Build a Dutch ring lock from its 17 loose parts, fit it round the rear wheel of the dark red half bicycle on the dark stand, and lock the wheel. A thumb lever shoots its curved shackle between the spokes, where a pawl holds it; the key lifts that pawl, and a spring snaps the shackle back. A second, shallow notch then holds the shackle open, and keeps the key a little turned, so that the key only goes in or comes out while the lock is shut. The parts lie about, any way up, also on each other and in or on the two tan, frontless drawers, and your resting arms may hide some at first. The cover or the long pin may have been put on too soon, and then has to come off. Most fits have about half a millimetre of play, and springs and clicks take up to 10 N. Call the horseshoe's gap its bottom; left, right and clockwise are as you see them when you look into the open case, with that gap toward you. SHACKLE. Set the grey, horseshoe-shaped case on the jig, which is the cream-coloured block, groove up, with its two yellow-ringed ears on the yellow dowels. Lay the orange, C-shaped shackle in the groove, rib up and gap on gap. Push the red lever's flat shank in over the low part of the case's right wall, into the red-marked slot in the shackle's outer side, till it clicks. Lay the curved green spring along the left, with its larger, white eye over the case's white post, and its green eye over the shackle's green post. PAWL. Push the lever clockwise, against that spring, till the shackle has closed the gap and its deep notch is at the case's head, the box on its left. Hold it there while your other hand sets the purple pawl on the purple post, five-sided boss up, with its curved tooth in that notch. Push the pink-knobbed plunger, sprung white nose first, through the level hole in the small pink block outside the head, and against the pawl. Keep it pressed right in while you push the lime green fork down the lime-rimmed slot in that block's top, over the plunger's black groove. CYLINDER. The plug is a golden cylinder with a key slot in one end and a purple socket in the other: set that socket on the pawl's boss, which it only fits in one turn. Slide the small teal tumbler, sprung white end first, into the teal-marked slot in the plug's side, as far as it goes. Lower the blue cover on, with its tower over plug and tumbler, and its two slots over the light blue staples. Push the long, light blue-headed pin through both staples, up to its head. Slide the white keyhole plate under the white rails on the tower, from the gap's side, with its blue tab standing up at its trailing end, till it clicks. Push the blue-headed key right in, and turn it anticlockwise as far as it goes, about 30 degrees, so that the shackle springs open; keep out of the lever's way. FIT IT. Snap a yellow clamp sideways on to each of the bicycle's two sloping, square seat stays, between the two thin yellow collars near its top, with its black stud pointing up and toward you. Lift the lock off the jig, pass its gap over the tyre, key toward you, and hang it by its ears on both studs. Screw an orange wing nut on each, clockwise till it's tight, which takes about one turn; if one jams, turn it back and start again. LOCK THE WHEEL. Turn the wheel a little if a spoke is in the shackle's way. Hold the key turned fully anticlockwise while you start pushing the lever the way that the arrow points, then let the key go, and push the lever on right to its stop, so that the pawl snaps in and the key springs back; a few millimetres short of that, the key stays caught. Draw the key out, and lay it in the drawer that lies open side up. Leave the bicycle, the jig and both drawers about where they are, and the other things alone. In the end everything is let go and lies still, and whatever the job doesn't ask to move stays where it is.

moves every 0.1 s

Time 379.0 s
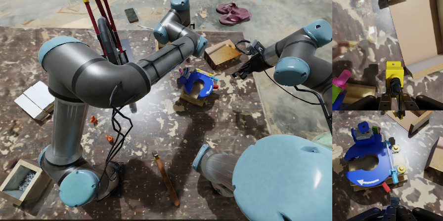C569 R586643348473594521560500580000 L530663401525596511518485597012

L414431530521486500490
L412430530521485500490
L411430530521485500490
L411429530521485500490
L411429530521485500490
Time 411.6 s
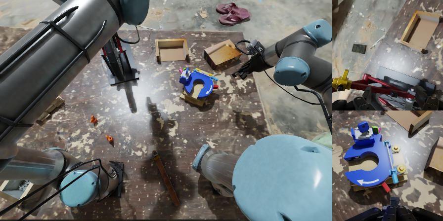C569 R586643348473594521560500580000 L456592388492587548556544430076

L606500464481480492500
L605500464481480492500
L598501467482481492500
L591502469484482493500
L581507473486484494500
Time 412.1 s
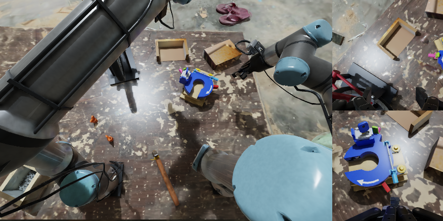C569 R586643348473594521560500580000 L486592378492595529573526436076

L573511476487486494500
L565521478488488495500
L560530480489489495500
L556544482490489495500
L554556483490490496500
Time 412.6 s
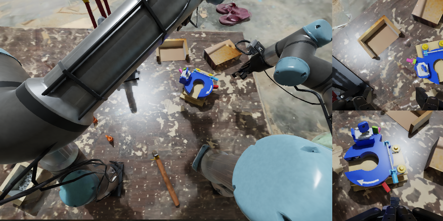C569 R586643348473594521560500580000 L506599372495598517582514444076

L554570483491490496500
L554582483490490496500
L553587483491490496500
L551589483491490496500
L545581485492491496500
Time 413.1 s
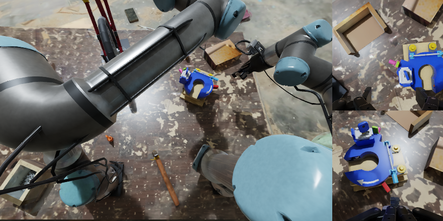C569 R586643348473594521560500580000 L522622368498600507587505452076

L540572486493492497500
L531557489494494498500
L524544492495496498500
L515529495497497499500
L509518497
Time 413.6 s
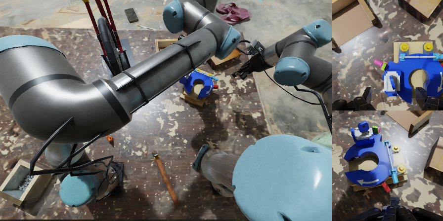C569 R586643348473594521560500580000 L531637365501600502590500457076

L505510498
L503506499
L502504499
L501503499
hold
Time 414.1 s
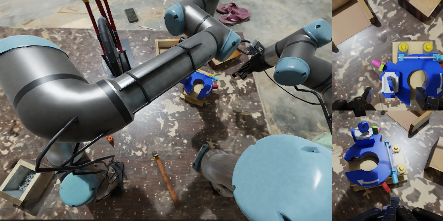C569 R586643348473594521560500580000 L532639365501600501591500458076

hold
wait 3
L500506500
L500513500
L500529500
L500543501
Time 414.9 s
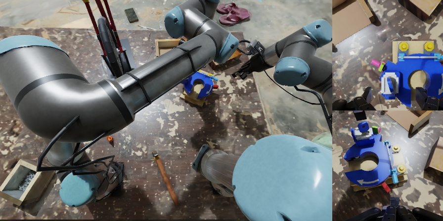C569 R586643348473594521560500580000 L532643365501600501591500458076

L500557501
L500565501
L500563500
L500558500
L500546500
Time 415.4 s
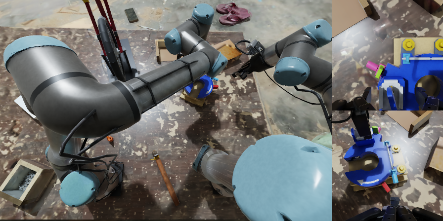C569 R586643348473594521560500580000 L532660365501600501591500458076

L500536500
L500527500
L500521500
L500514500
L500509500
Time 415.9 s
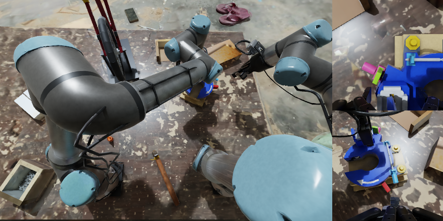C569 R586643348473594521560500580000 L532669365501600501591500458076

L500505500
L500503501
hold
hold
hold
